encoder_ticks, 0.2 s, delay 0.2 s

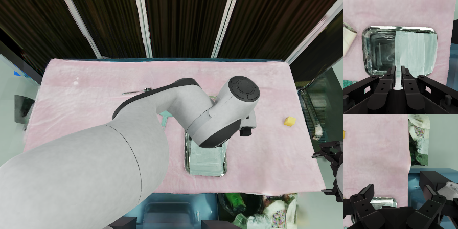R joints -13 -44 -20 -154 -15 111 22, 266 -434 298, -2 1 -100, -100 -2 2, 85. L joints -19 13 -28 -120 8 130 -7, 404 -155 189, 0 1 -100, -100 -2 0, 9. Camera 195 -17 850, 39 2 -92, 4 -100 -1
1905,1551,1826,294,1883,3307,2303,85,1835,2191,1735,686,2136,3529,1973,9

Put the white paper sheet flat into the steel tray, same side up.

1905,1551,1825,294,1883,3307,2303,85,1837,2303,1769,762,2192,3558,1986,0
